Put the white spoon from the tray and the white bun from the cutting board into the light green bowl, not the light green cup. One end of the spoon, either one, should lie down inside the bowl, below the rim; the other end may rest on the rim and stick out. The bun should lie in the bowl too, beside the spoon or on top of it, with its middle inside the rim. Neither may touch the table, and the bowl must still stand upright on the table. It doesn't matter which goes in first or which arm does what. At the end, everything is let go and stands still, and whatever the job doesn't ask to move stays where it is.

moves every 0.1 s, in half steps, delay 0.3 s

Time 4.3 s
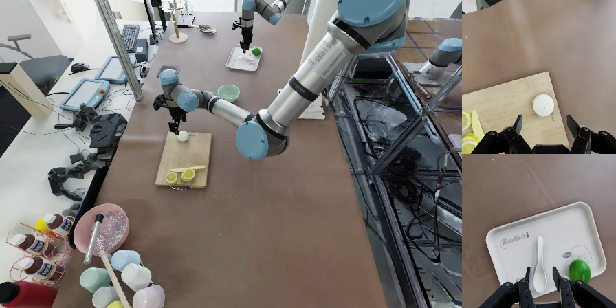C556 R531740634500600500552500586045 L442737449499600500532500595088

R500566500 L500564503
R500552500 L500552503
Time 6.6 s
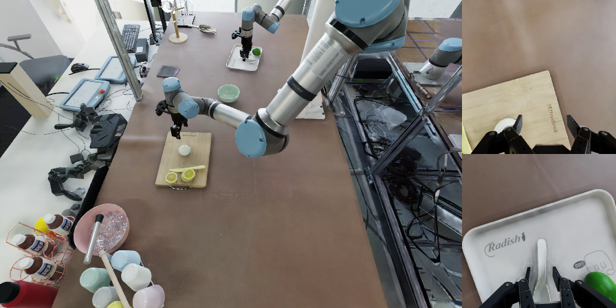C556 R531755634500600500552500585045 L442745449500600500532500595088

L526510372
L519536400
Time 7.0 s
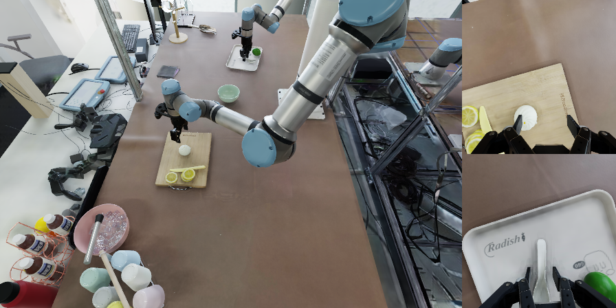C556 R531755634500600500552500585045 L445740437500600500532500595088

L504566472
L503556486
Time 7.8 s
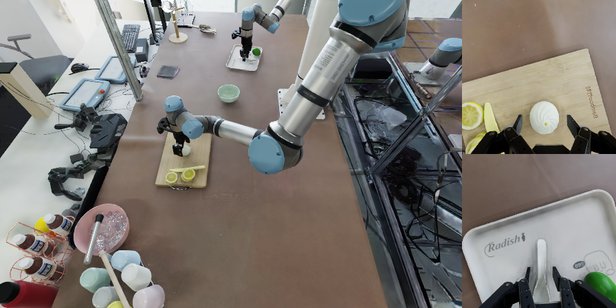C556 R531755634500600500552500585045 L447751426499600500532500595088

hold
hold
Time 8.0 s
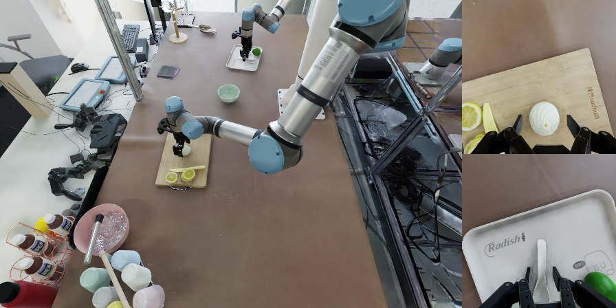C556 R531755634500600500552500585045 L447752426499600500532500595088

R500502500500502500460 L499502499499500499460
R500504500500502500460 L500502500499500499460
R499504499500502500460 L501504499499500499460
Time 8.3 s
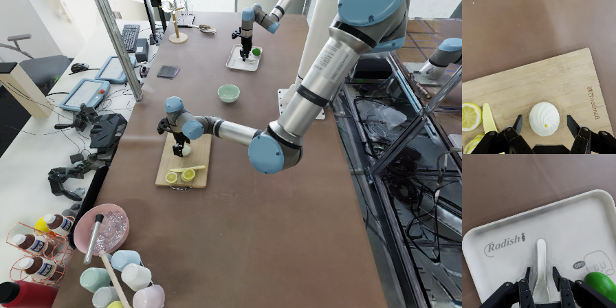C556 R531755634500600500552500585045 L447752426499600500532500595088

R499504499 L501504499
R499504499500500500467 L501504499500500500460
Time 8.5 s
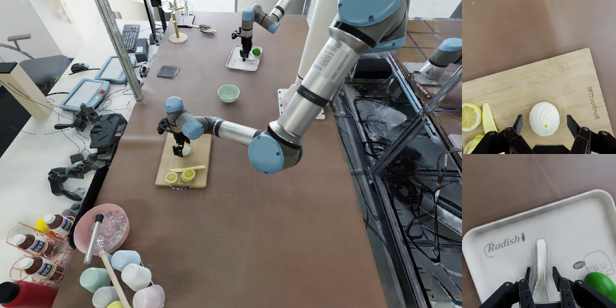C556 R531755634500600500553500585045 L447752426499600500532500595088

R499502499500500500482 L501502499500500500460
R499492499500500500486 L501496499500500500460
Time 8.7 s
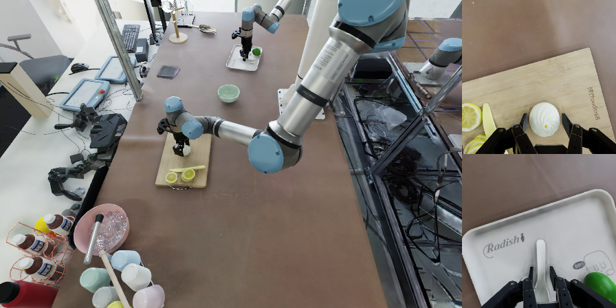C556 R531755634500600500553500585034 L446752426500600500531500595071

R500484500500500500486 L501488499500500500460
R500458500500500500486 L501470499500500500460
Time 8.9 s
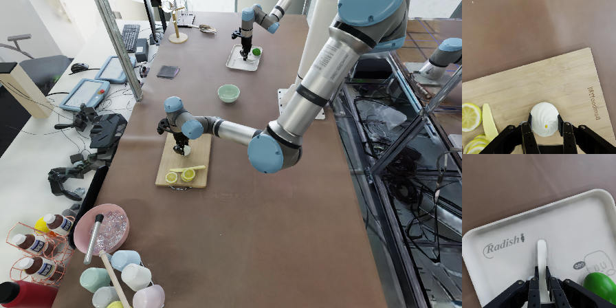C556 R531755634500600500553500585015 L446753426500600500532500595049

R500432497 L501452499
R496396490 L500426500
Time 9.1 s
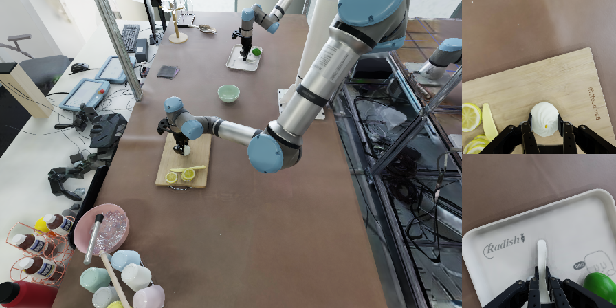C556 R531755634500600500553500585014 L446753426500600500532500595049

R492370480 L500404503
R478364441 L511390520
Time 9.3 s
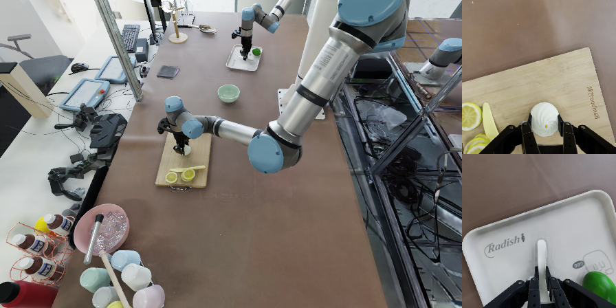C556 R531754634500600500553500585014 L447752427500600499532500595049

R465366404 L519380537
R451398363 L535392563
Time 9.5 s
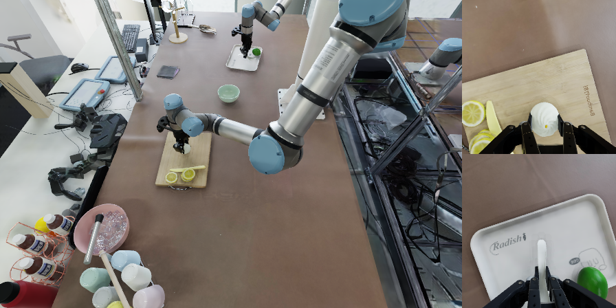C556 R531748634500600500553500585014 L447748427500600499532500595049

R441430334 L547408585
R434456315 L556434604
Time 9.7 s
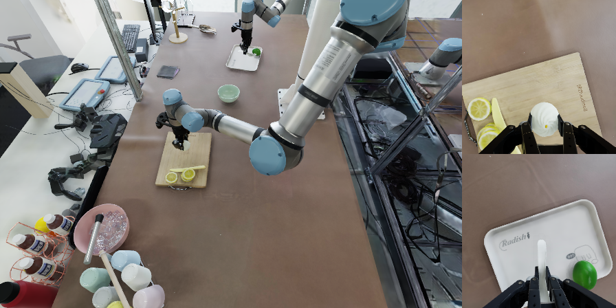C556 R530740632500600500553500585014 L447742428500600499532500595049

R430474305 L564456621
R428488299 L569472630
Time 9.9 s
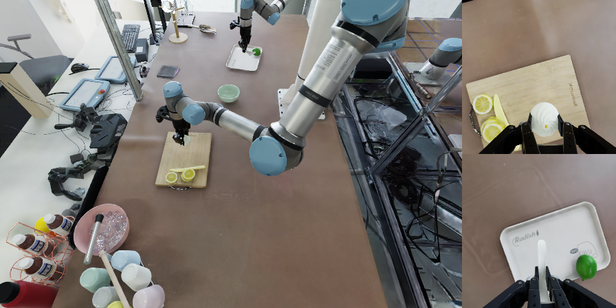C556 R528735626500600500553500585014 L448737430500600499532500595049

R428494297 L570482634
R426496295 L570488634
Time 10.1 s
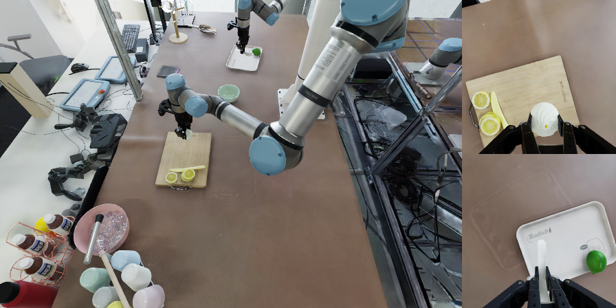C556 R523731613500600500553500585014 L452731437500600499531500595049

R428496294 L572490635
R428496294 L570492634
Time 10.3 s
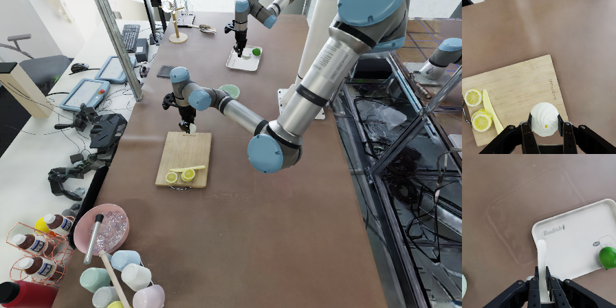C556 R519730601500600500553500585014 L456729445500600499531501595049

R428496294 L570492634
R428496297 L565492622
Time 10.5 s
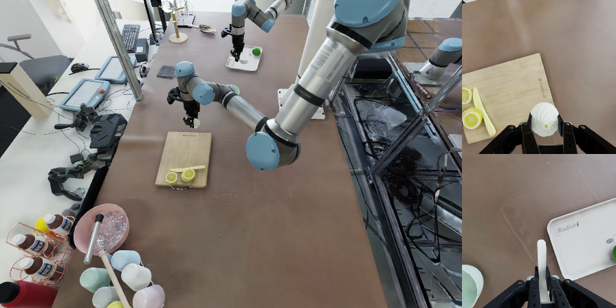C556 R514730589500600500553500585014 L460728453500600499532501595049

R428496297 L560492611
R434496315 L549494591
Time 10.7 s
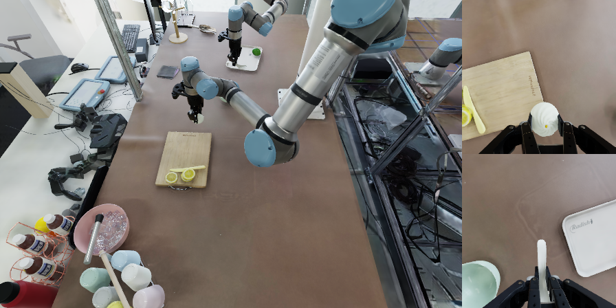C556 R510730577500600500553500585014 L464728461500600499532501595049

R441496331 L539494573
R454496363 L527496549
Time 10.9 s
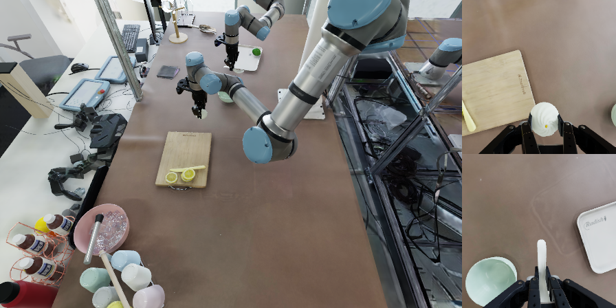C556 R506730568500600500553500585014 L468728467500600499532501595049

R463496387 L516496532
R476496424 L508496517
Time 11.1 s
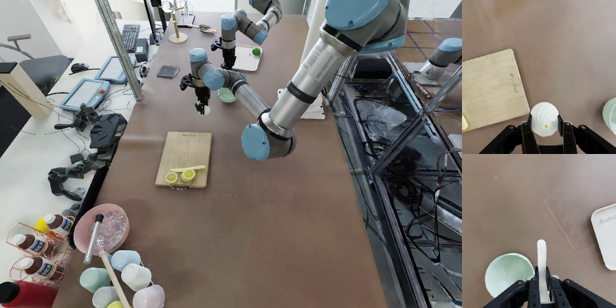C556 R501730553500600500553500585014 L472727474500600499532501595049

R486496453 L505498509
R494498473 L503498506
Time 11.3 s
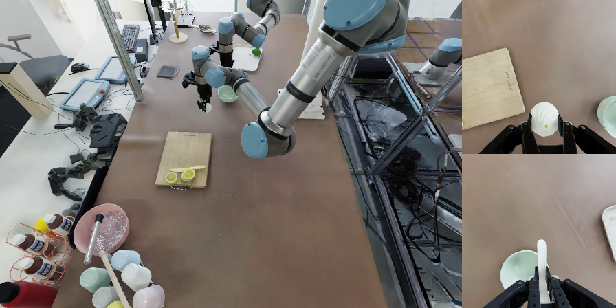C556 R498730545500600500553500585014 L473727478500600499532501595049

R498498486 L503498503
R500498492
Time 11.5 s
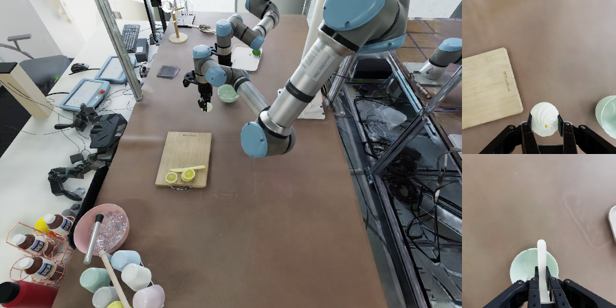C556 R496730539500600500553500585014 L474727479500600499532501595049

R500498494
R499498496
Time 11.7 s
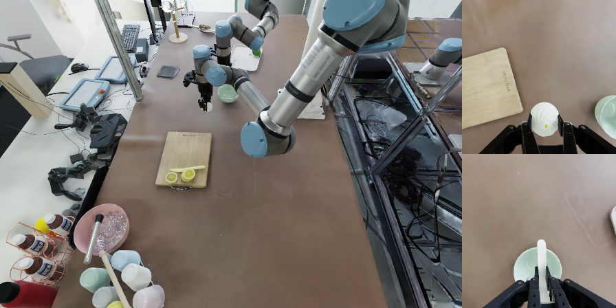C556 R496729538500600500553500585014 L474727479500600499532501595049

R500500497
hold
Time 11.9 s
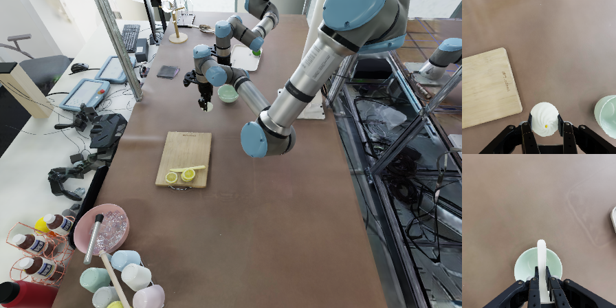C556 R495729537500600500553500585014 L474727479500600500532500595049

hold
hold
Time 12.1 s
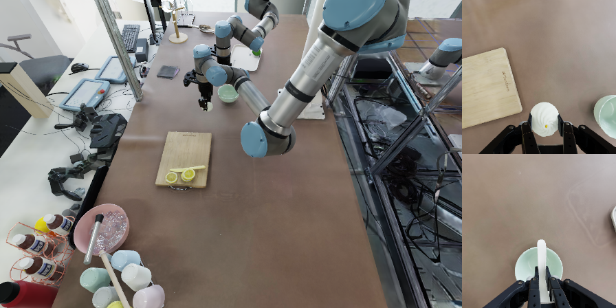C556 R495729537500600500553500585014 L474727479500600500532500595049

hold
R497516503508500514490
R494530503517500527490
R493550504526500539490
R491566505531500548490
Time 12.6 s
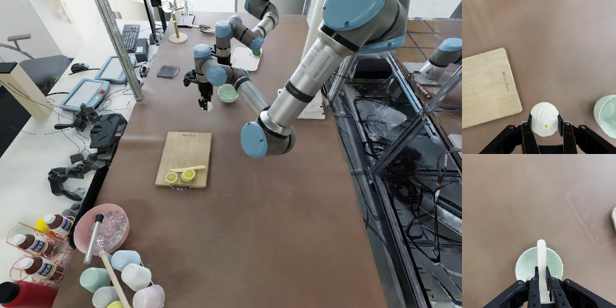C556 R495729537500600500553500585014 L474727479500600500532500595049

R491572505532500552490
R493578507534500553490
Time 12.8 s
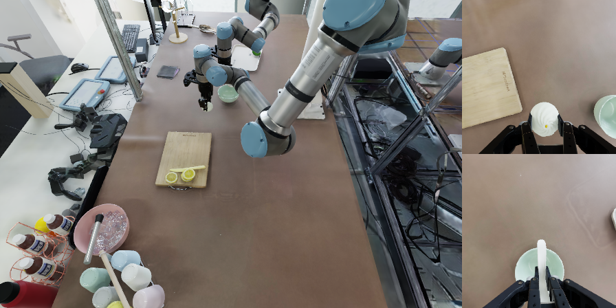C556 R495731537495600503553500585014 L474727479500600500532500595049

R494570505529500549490
R496562504527500543490
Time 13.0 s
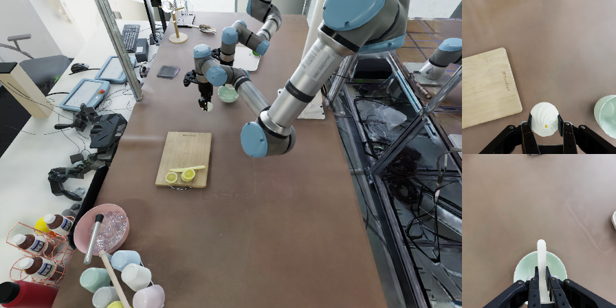C556 R494734537486599509553500585014 L474727479500600500532500595049

R497550503519500529490
R499538501512500519490
